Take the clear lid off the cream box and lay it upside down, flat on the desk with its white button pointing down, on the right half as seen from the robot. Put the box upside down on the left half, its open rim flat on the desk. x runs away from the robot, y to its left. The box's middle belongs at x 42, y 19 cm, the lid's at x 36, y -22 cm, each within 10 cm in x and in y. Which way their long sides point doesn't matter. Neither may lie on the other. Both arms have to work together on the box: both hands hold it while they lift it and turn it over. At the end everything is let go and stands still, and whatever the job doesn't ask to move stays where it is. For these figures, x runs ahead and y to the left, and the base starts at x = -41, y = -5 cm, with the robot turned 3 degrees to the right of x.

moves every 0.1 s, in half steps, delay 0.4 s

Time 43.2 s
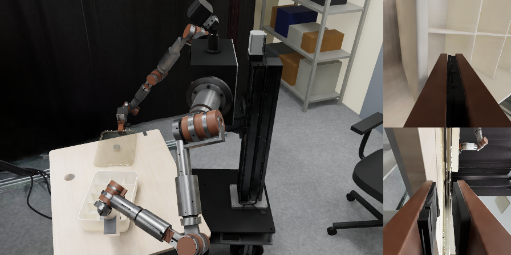C534 R397782656506499400500400501010e443726713 L424769489497583556495444582000e495716416 E500550

R500502500500500500513 L500490500
R500500500500500500519 L500482502
R500500500500500500513 L500476504
R500500506500500500506 L500474504
R498500512 L500474504e506576576
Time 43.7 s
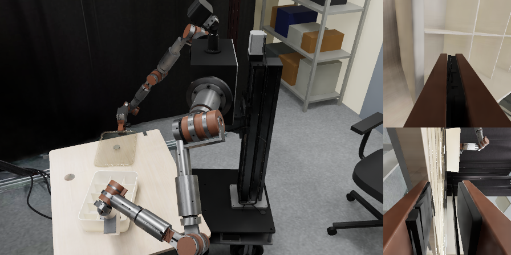C534 R397782656506500400501400500020e443726714 L423769489497582556495443582000e495716416 E500550

R498500520500500500505 L498472506502498502500e497628644
R497500526500500500505 L488468516504494504500e459642717
R496500520 L490478514504494504500e415612760
R496500520 L482482516508488498514e434548629
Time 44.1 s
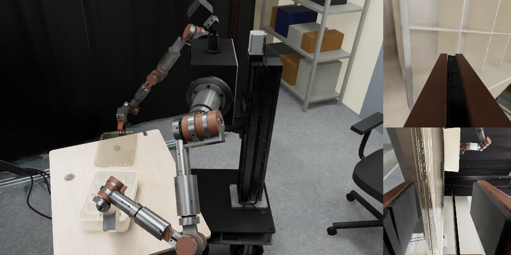C534 R397782656506500400501400500038e442726714 L424764489499583556495444583000e493720422 E500550

R497498524498498502500 L482486502508486488508
R500496520502496514509 L482496486506484480500
R498486510507496524509 L478498485507480478500e487478464
R500478504509494530507 L480494484507478476512e493476452
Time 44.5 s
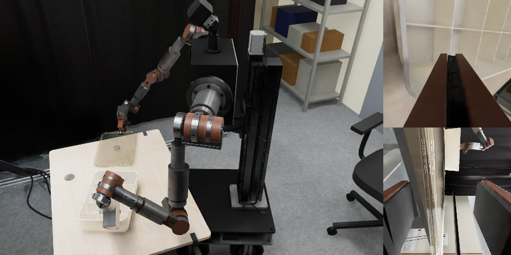C534 R397782661506500400501400500042e442725716 L424759490497582557493443582004e485745462 E500550

R514486494509490534500e541536459 L486498480507480474512
R504480498509492536506e525520467 L482498482507480476510
R498476500509494536500 L478496483507480476507e485480468
R502478500509492536506 L480496482507480476509e491478458
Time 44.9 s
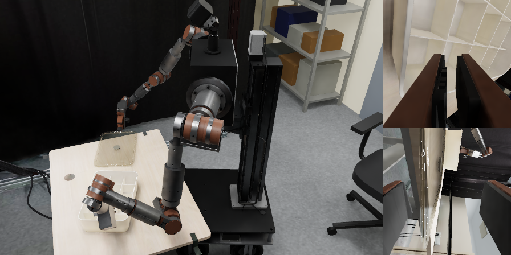C534 R396779665509505401516401496054e447730714 L419758487502579561470442576015e478744460 E500550

R502478500509492536500 L484498480507480476507
R502478500511492536506 L482498482507478476509
R502478498509492534500 L480496482507478476508e487480472
R502478498509492534500 L480496484507480476509e489476466
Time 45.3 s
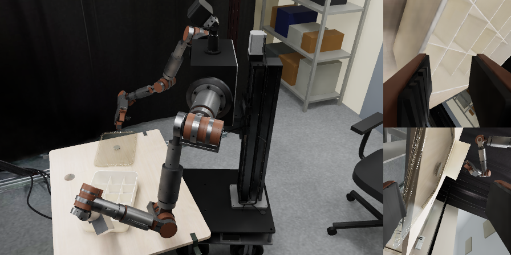C534 R396775665512514402540408492062e453736708 L415758484506575566451445567028e475741455 E500550

R500478498509492536500 L482498482507480474507
R502478494509492536500 L484500484507480476508
R502480490509492536500 L486498484507480476506
R502482488509494534500 L492500486507480476506e502486480
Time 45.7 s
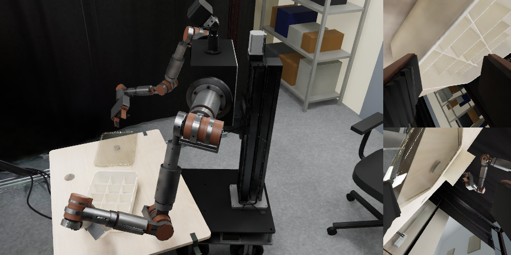C534 R396770665513524404563423489069e457739705 L411757481508570571431452554042e472738450 E500550

R502482490509494530500 L498502488508482480505e510488478
R502488492506496520500e516504508 L504504490506488486500
R500490492504496520500e514504510 L500502492504488486505
R502490494506494522500 L500502492504486484505
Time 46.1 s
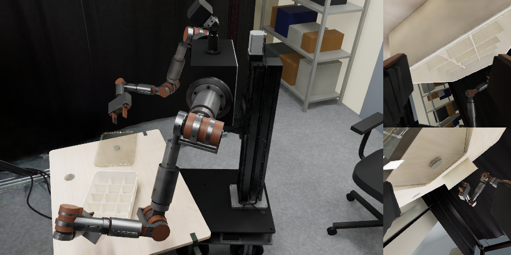C534 R397765663511533406582443489069e460741704 L408757477509564576416464540053e469735447 E500550

R502488494506496522500 L500502492506488486500
R500492496502498514500 L500502494504492490500e508492486
R502494496502496512500 L500502496502492490505e510492484
R500492496504496514500 L504502494504492490505
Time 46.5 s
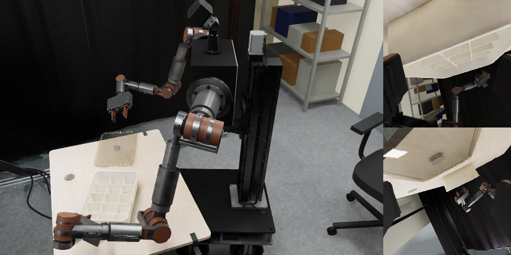C534 R397762661508539408591459490069e463742703 L408758475509560580408474529060e471734445 E500550

R500492496504498514500 L502502494504492490500
R500492496504498514500 L500502494504492490500
R502494496502496512500 L500502494502494492500
R500494496502498512500 L500502496502494492500
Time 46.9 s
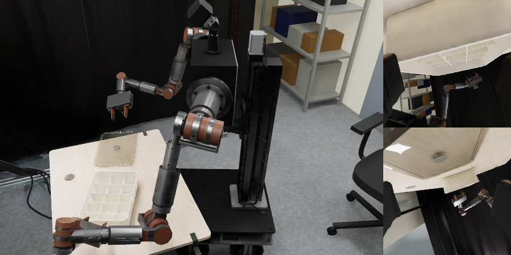C534 R397761661505543410595471492069e465743703 L407758474508557582404481522065e471733443 E500550

R500494496502498510500 L500500496502494492500
R502494496502498508500 L500500496502494494500
R500494498502498508500 L500500498502494496500
R500496498502498508500 L502500498502496496500
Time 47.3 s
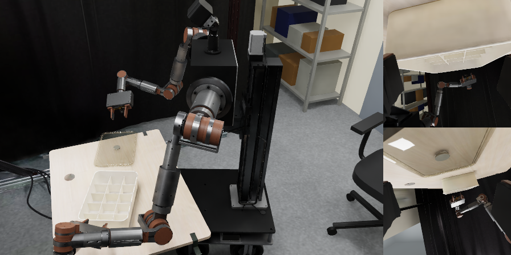C534 R397759660503546411598480493069e466744703 L408759473507555583402487516065e472733442 E500550

R500496498502498508500 L502500498502496494500e504494492
R500496498502498508500 L500500498502496494500e504492492
R500494498502500506500 L500502498502496496500
R500496498502500506500 L500500498502496496500
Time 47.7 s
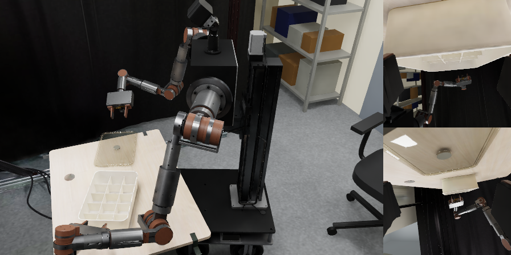C534 R397758659501547412599487494069e467744703 L407759472506554584401491512065e472733442 E500550

R500496498502498508500 L502500498502496494506
R500496498502498508500 L502500498502496496506
R500496498502498506500 L500500498502498496500
R502496498500498506500 L500502498502498496500
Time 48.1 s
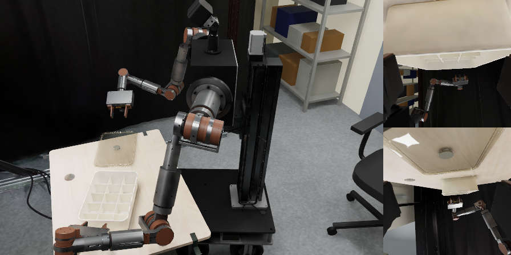C534 R397757658499549413600492495069e468745703 L407759471505552585401495509065e473733441 E500550

R500494498500498508500 L500502498502496496500
hold
hold
hold
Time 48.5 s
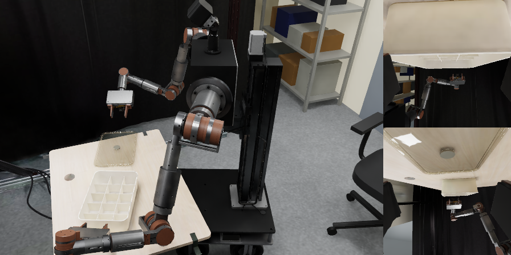C534 R397757658498550413600498496069e469745703 L407760471504551586400498506071e473733441 E500550

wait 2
R500506482500502498500e504500490
R498522430502502494500e509502468
R501536364502502490500e517502440
R512540308500500492500e522500417
R527532269500498494500e528494403
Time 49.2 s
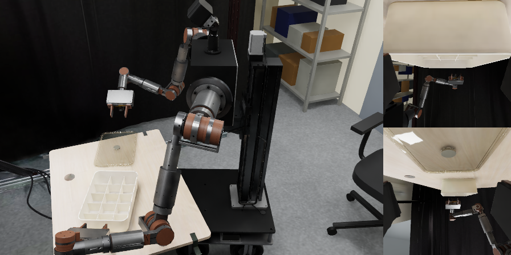C534 R397756657497550413600500497069e470745701 L407760471504550586400499505071e473733441 E500550

R544514255500496498500e530488399
R557490263500496504500e532484405
R561474289498496508500e530482417
R554466337496496510500e525482435
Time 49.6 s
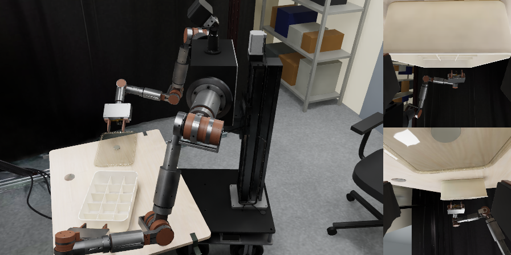C534 R397764626498551414600495494069e474745689 L407760471504550586400499505071e473733441 E500550

R538474401496498506500e515488462
R517488462e506494486
R504498492
hold
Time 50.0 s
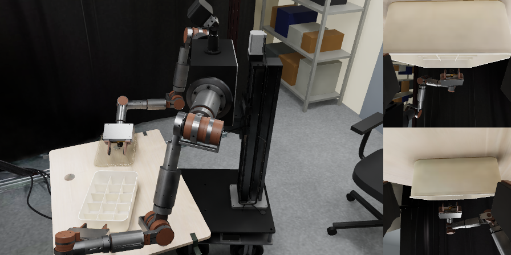C534 R408762579498551414600498496069e479743671 L407760470504550586400499505071e473733441 E500550

hold
hold
R500508496496500500500 L502508506504500500500
R500518490492500500500 L502518510508500500500
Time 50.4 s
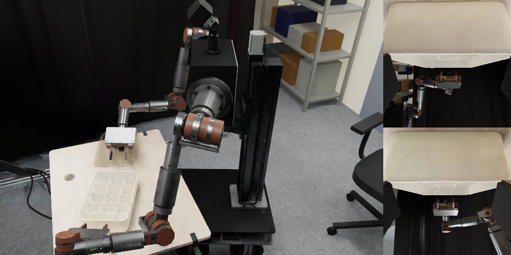C534 R411760570497549413600500497069e481742667 L407760470504550586400499504071e473733441 E500550

R502522486490500500500e495506526 L502524512510500498500
R502524486490500500500e491508532 L500524512510500498500
R502528492492498500500 L500522512510500500500
R500524490490500500500 L502522512510500500500
R502522488490500500500 L502522512510500500500
R504524486490500498500e492502514 L502522512510500500500
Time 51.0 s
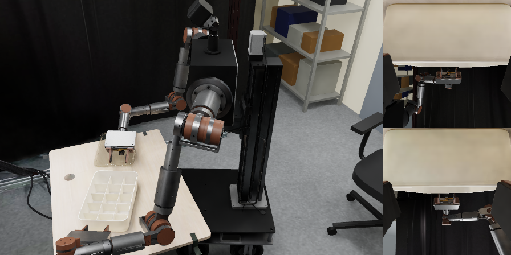C534 R411764568497544410600500497069e481742669 L408764472504545589400500504071e473734442 E500550

R500522486490500498500e488500516 L502522512510500500500
R500526490492500500500 L500524514512500500500
R500516484492500500500 L500516518508500500500
R502508480494500500500 L500508520506500500500
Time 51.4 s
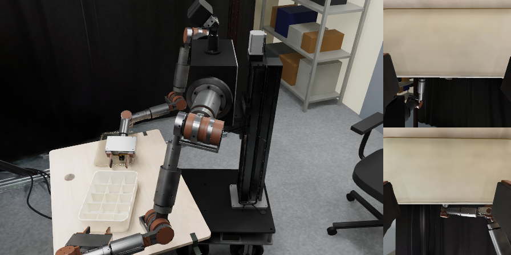C534 R411769565497537407600501497069e481743670 L408769474504539592400500504071e473735444 E500550

R500504480e484496504 L500504518
R500502482e480496508 L500504518
R500502488 L500502514
R500498490 L500500512
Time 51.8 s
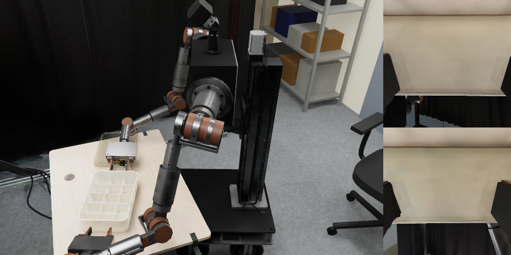C534 R411773563497532405600501497069e480742671 L409773478504532595400500504071e472735446 E500550

R500498492 L500498508
R500498492e486496508 L502498508
R500500492e484498512 L502500506
R500500496 L500500504
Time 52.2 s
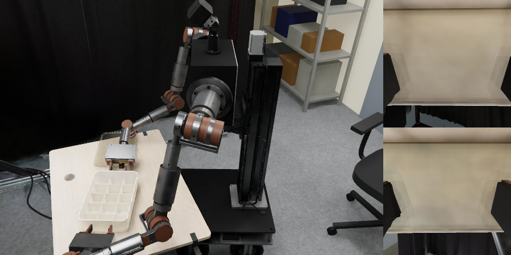C534 R411774559497531405600501497069e478742671 L408773481504531595400499504071e472736448 E500550

R500494496 L500496504
R500492498 L500492504
R500486496 L500486504
R500482496e486498514 L500482504
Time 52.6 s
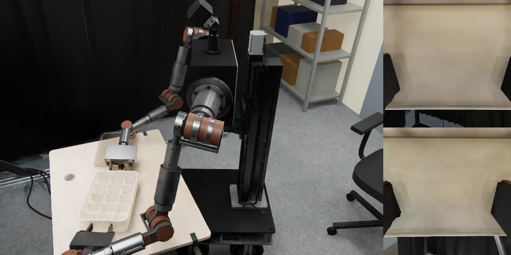C534 R411774558497531405600501497069e476741672 L408773482503531595400499504071e473737449 E500550

R500476496e482498518 L500478504
R500474496 L500476506
R500474496 L500476506
R500474494 L500476506
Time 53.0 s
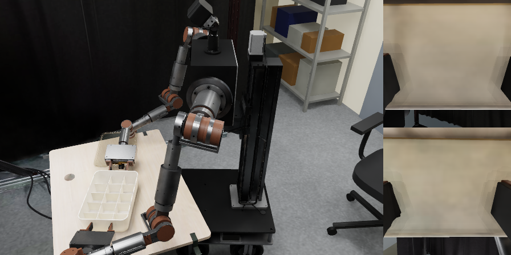C534 R411773558497532405600501497069e475741673 L408771482503532595400499504071e473737449 E500550

R500482494 L500486506
R500492494 L500496506
R500496494 L502498504
R500496494 L502498506
